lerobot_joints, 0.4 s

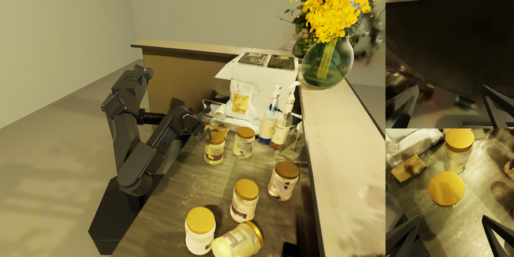R joints -40 61 23 -131 -73 -22 82, 491 -253 209, 55 32 -77, 49 -87 0, 99. L joints -26 -8 2 112 0 2 -28, 416 257 -119, 85 8 -52, 1 -99 -14, 99. Torso joints 60. Base. Camera 441 -1050 779, 0 83 -56, 100 0 0
{"right_j1.pos": -40.3, "right_j2.pos": 61.2, "right_j3.pos": 23.4, "right_j4.pos": -130.8, "right_j5.pos": -72.6, "right_j6.pos": -22.4, "right_j7.pos": 82.3, "right_grip.pos": 99, "left_j1.pos": -25.9, "left_j2.pos": -8.0, "left_j3.pos": 1.6, "left_j4.pos": 111.6, "left_j5.pos": 0.2, "left_j6.pos": 2.3, "left_j7.pos": -27.7, "left_grip.pos": 99, "t1.pos": 60.0, "forward.pos": 0.0, "left.pos": 0.0, "turn_left.pos": 0.0}

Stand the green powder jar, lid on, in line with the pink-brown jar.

{"right_j1.pos": -41.3, "right_j2.pos": 60.1, "right_j3.pos": 32.3, "right_j4.pos": -130.0, "right_j5.pos": -68.6, "right_j6.pos": -23.4, "right_j7.pos": 76.5, "right_grip.pos": 99, "left_j1.pos": -25.9, "left_j2.pos": -8.0, "left_j3.pos": 1.6, "left_j4.pos": 111.6, "left_j5.pos": 0.2, "left_j6.pos": 2.3, "left_j7.pos": -27.7, "left_grip.pos": 99, "t1.pos": 60.0, "forward.pos": -0.3, "left.pos": -0.1, "turn_left.pos": 0.0}
